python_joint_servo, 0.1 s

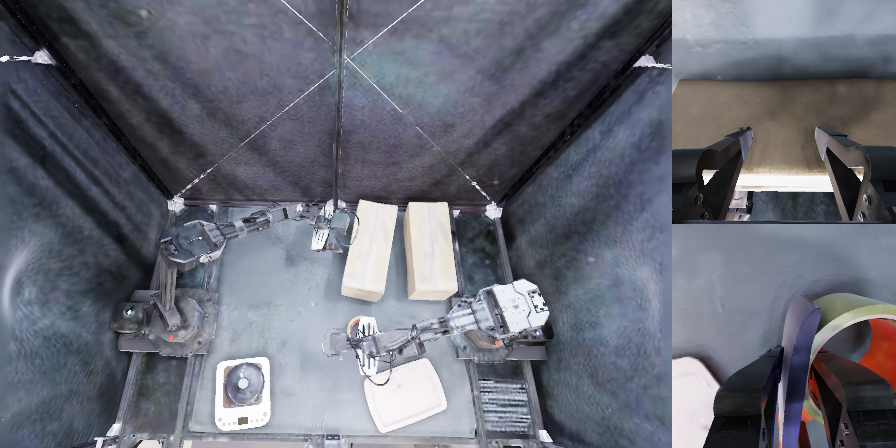R joints 12 12 25 -8 45 19, -66 -83 44, 6 16 -99, 100 -2 5, 15. L joints 40 26 2 -48 44 81, 255 -20 100, -15 -65 -75, 98 -21 -1, 58. Camera -176 11 1143, 43 -1 -90, 2 -100 2
right.servo_j([0.212, 0.203, 0.432, -0.133, 0.780, 0.327])
right.gripper.move(0.015)
left.servo_j([0.691, 0.459, 0.027, -0.836, 0.765, 1.406])
left.gripper.move(0.058)

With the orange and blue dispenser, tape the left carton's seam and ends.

right.servo_j([0.215, 0.198, 0.408, -0.140, 0.778, 0.336])
right.gripper.move(0.000)
left.gripper.move(0.059)
